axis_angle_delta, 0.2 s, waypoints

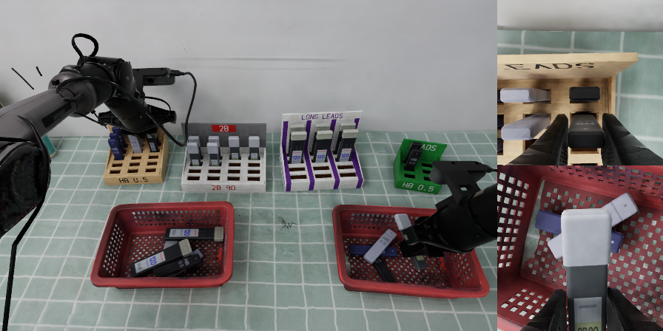R 274 -220 95, 19 30 -94, 23 -94 -25, 22. L 558 245 87, 44 2 -90, 3 -100 -1, 17. Camera 18 26 553, 68 1 -73, 0 -100 -2

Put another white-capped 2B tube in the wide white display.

right position: 0.2 -0.2 0.7; rotation: -0.42 -0.80 -0.42 0.7; gripper: 0.2
left position: 0.0 -0.1 0.0; rotation: 0.00 -0.19 0.98 0.3; gripper: 0.0
